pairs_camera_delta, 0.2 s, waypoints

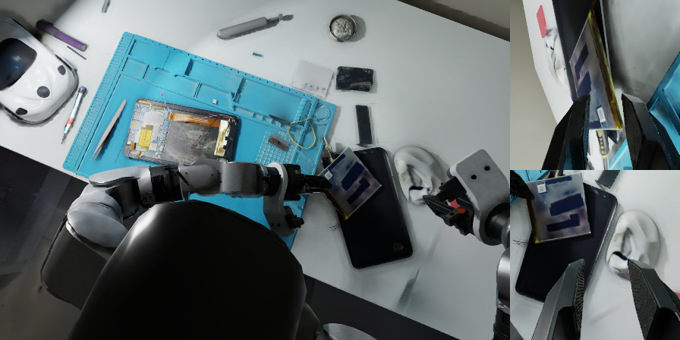R 271 35 567, -27 -27 92, 85 -52 10, 31. L 119 33 690, 85 9 51, -52 11 85, 22. Camera 709, 0 -16 -99

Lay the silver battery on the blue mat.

R: position x=+0 y=+0 z=+0 rotation rx=-0.1 ry=-0.1 rz=+0.1 grip=+1 | L: position x=+3 y=-1 z=+2 rotation rx=-0.1 ry=+0.2 rz=-0.3 grip=+1
